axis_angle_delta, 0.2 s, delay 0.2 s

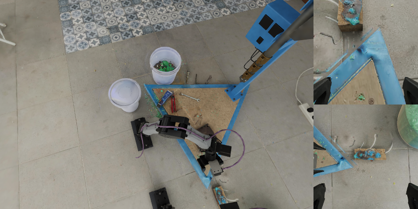R 277 -276 307, 49 -1 -87, -2 -100 0, 90. L 321 -101 62, -8 -65 -76, -100 6 6, 79. Camera 27 7 1054, 11 35 -93, 96 -30 0

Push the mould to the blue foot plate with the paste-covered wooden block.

right position: 0.0 0.0 0.0
left position: 1.7 -7.0 2.6; rotation: -0.94 -0.33 0.03 8.0; gripper: 8.0
